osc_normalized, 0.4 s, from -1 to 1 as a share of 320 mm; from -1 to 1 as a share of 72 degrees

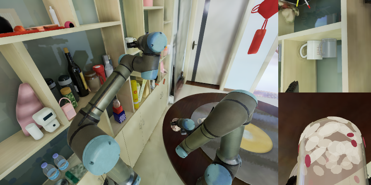R 475 -144 101, 69 15 -71, -23 97 -1, 80. L 431 159 828, 87 46 -17, -47 89 0, 87. Camera -338 -2 977, 82 19 -55, 17 -98 -9

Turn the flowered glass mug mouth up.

[-0.001, 0.000, -0.007, 0.000, 0.000, 0.000, 0.10, 0.000, 0.000, 0.000, 0.000, 0.000, 0.000, -1.00]
